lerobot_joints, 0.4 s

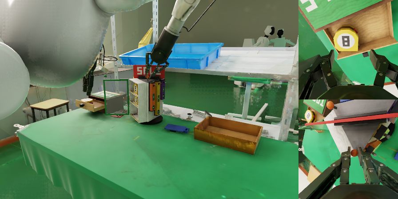R joints 141 -56 -108 79 -49 -64 104, 400 -32 254, 4 51 -86, 38 -80 -46, 16. L joints -136 56 123 -66 74 84 -88, 358 359 127, -13 13 -98, -46 -89 -6, 74. Camera -435 -534 422, 82 49 -28, 51 -86 0
{"right_j1.pos": 140.9, "right_j2.pos": -55.9, "right_j3.pos": -108.4, "right_j4.pos": 79.0, "right_j5.pos": -49.2, "right_j6.pos": -64.3, "right_j7.pos": 103.6, "right_grip.pos": 17, "left_j1.pos": -136.0, "left_j2.pos": 56.3, "left_j3.pos": 122.9, "left_j4.pos": -65.7, "left_j5.pos": 73.6, "left_j6.pos": 84.1, "left_j7.pos": -88.0, "left_grip.pos": 78}

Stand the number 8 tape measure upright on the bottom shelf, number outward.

{"right_j1.pos": 140.9, "right_j2.pos": -55.9, "right_j3.pos": -108.4, "right_j4.pos": 79.0, "right_j5.pos": -49.2, "right_j6.pos": -64.3, "right_j7.pos": 103.6, "right_grip.pos": 16, "left_j1.pos": -136.6, "left_j2.pos": 61.1, "left_j3.pos": 128.6, "left_j4.pos": -64.8, "left_j5.pos": 72.9, "left_j6.pos": 81.5, "left_j7.pos": -91.5, "left_grip.pos": 79}
